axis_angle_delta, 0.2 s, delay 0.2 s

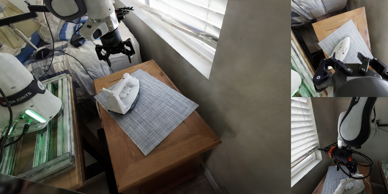R 349 52 199, 5 11 -99, 95 -32 2, 87. Camera 289 -495 548, 17 65 -74, 91 -39 -15

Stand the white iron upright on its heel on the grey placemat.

position: 0.2 0.1 -2.5; rotation: -0.04 0.00 -1.00 9.8
